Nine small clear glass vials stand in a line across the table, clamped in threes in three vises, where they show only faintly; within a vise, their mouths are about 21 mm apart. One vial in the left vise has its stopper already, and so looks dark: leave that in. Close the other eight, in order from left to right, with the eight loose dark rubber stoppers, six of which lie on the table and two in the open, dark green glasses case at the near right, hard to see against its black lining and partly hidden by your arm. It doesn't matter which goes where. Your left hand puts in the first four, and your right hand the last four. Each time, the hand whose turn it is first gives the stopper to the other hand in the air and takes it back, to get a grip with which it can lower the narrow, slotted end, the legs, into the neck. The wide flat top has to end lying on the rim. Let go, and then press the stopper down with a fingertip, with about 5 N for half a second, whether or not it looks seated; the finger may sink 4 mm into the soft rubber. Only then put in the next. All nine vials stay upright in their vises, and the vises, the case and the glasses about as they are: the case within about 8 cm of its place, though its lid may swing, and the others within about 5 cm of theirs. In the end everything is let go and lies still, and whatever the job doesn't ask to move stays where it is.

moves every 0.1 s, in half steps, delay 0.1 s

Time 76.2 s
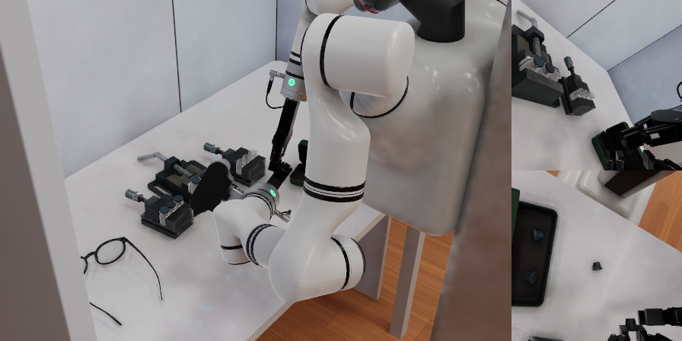C536 R509694523475593472476466409014e580607565 L513693518524534591556418516028e520642401

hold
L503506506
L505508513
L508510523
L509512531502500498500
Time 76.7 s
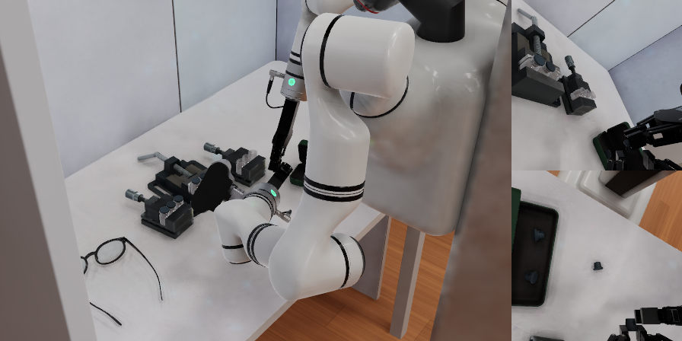C536 R509694523475593472476466409014e580607565 L513694519524534591555418516028e519643403

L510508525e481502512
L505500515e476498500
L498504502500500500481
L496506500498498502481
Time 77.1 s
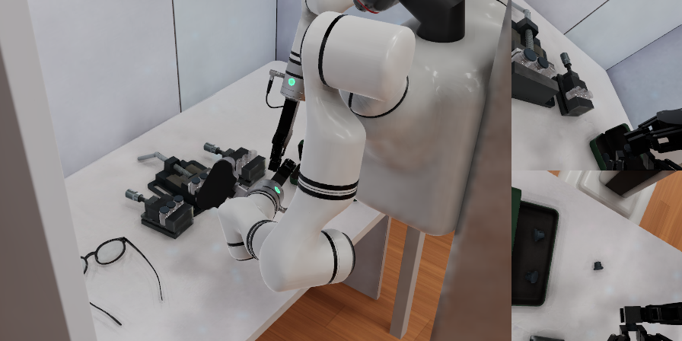C536 R509694523475593472476466409014e580607565 L515695524524533591555418515025e517643406

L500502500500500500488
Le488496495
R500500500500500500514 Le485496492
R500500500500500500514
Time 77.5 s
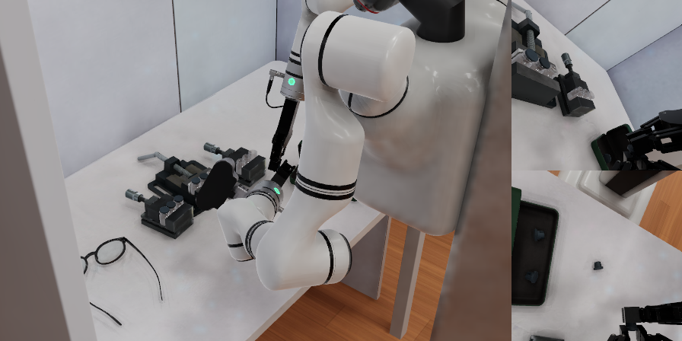C536 R509694523475593472476466409016e580607565 L515695524524533591555418515010e516643405

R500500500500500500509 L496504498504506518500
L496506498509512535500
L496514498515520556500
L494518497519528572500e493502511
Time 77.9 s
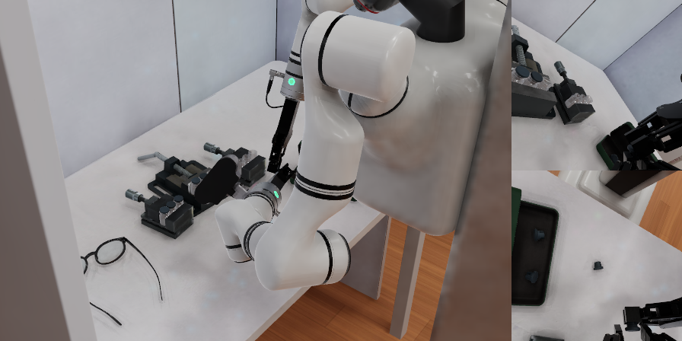C536 R509694523475593472476466409027e580607565 L513697523524534591572431507010e516643406

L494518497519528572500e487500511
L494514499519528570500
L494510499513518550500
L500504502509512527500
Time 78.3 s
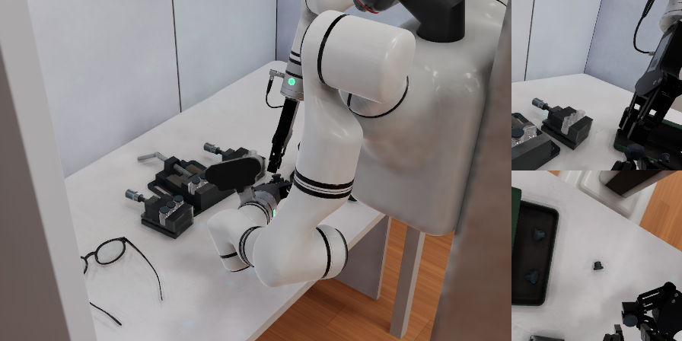C536 R509694523475593472476466409027e580607565 L512701522524534591596477483010e515643408

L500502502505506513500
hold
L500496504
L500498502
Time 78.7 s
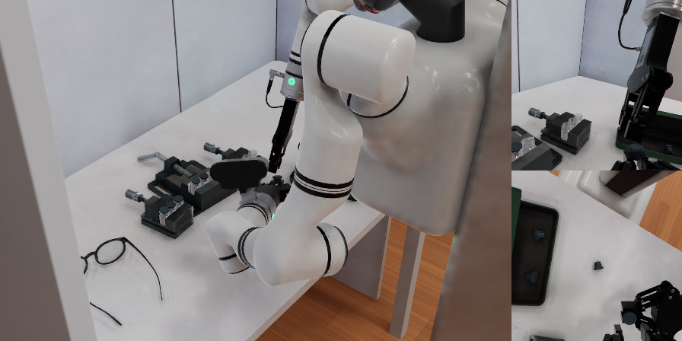C536 R509694523475593472476466409027e580607565 L512701522525534591597486479010e515644409

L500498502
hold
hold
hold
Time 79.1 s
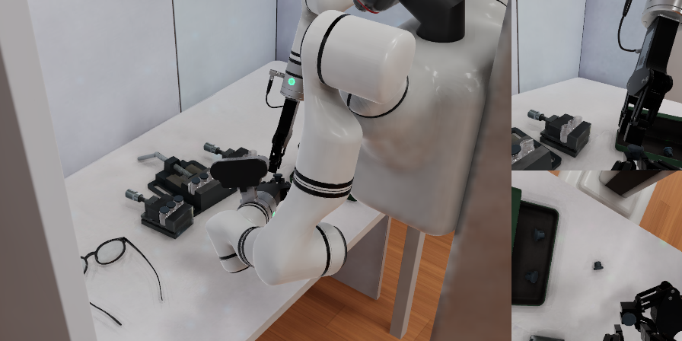C536 R509694523475593472476466409027e580607565 L512701522525533591597486479010e515644409

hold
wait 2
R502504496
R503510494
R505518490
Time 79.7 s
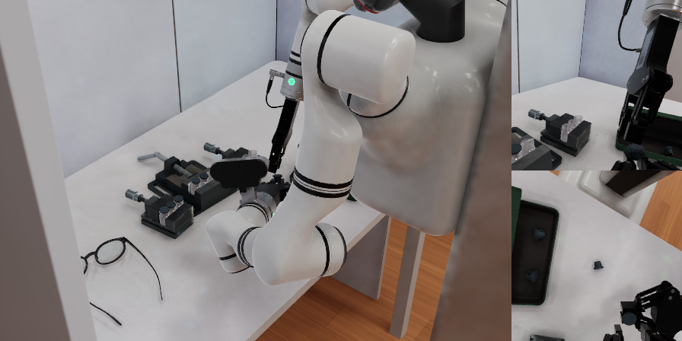C536 R509694523474593473476466409027e580607564 L512701522525534591597486479010e515644409

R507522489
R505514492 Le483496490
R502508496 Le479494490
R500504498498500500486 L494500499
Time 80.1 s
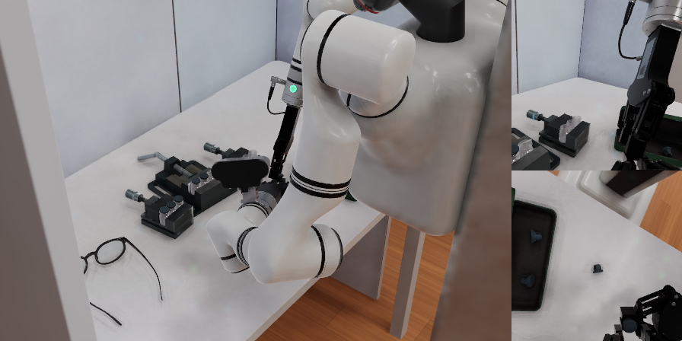C536 R510696521474593472477466409027e580609564 L512701522525533591597486479010e514643408

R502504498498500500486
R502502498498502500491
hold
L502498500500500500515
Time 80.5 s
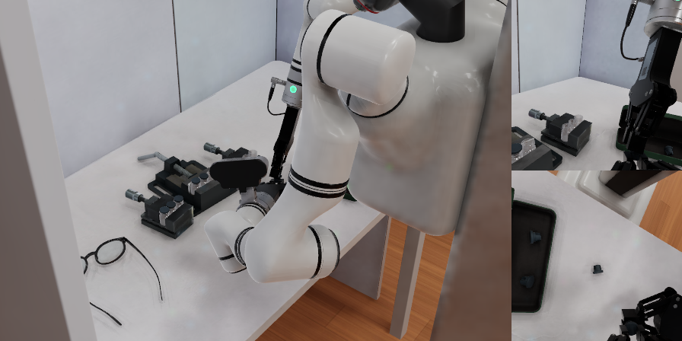C536 R510697521474592472476466409014e580609564 L512701522525534591597486479010e513643408

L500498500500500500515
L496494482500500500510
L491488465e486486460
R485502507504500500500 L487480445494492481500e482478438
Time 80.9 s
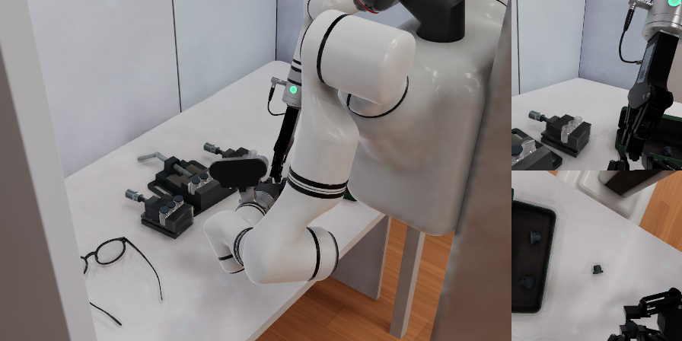C536 R510697521474592472476466409014e579609564 L512699520525533591597486478024e512642405

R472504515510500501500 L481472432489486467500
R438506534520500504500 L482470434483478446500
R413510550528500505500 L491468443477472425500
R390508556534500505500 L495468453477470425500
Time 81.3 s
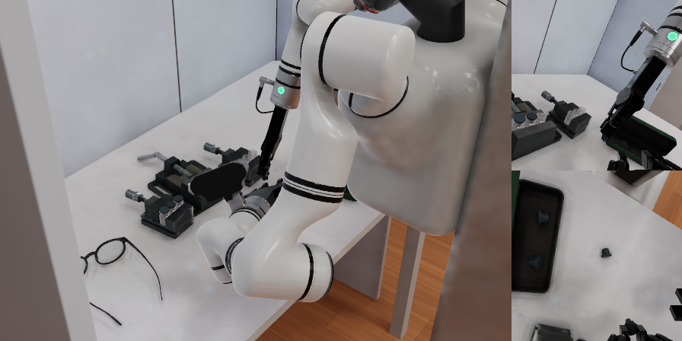C536 R501698527473594481475474406014e573608561 L509692509525533591588453493024e509637393

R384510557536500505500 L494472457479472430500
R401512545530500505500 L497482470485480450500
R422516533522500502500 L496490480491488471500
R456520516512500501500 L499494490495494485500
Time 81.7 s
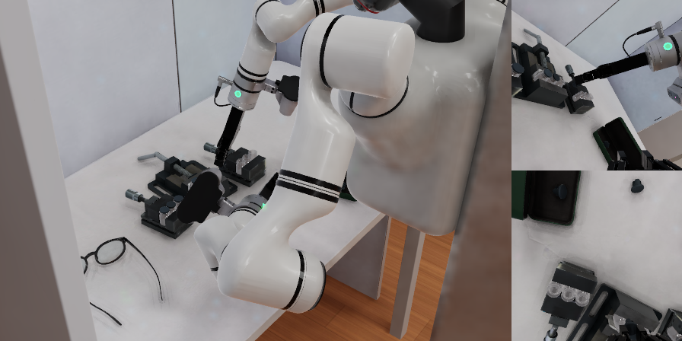C536 R480701539469595503475495403014e556607551 L508687502524534591558420514024e505630385

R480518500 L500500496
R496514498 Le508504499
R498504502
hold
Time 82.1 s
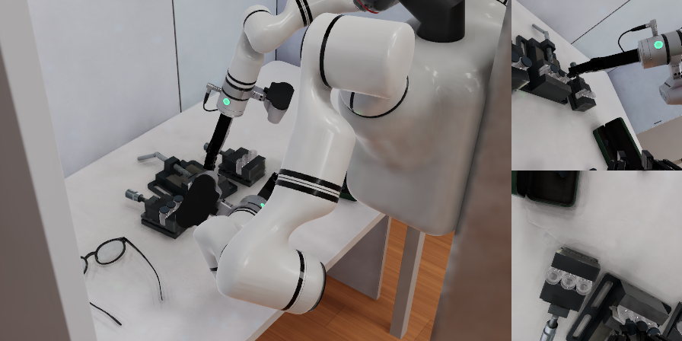C536 R476704540469595506475498403014e552608545 L508687501524534591555418517024e505629384

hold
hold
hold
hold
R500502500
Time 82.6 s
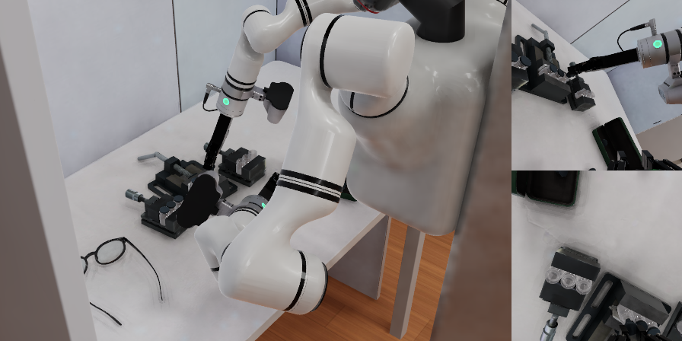C536 R476704540469595506475498403014e552608545 L508687501524534591555418517024e506630384

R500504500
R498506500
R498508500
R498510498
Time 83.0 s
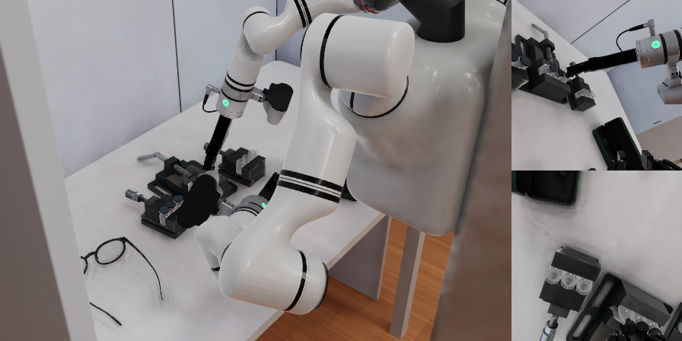C536 R476705541469595507475498403014e551608544 L508687501524534591555418517024e506630384

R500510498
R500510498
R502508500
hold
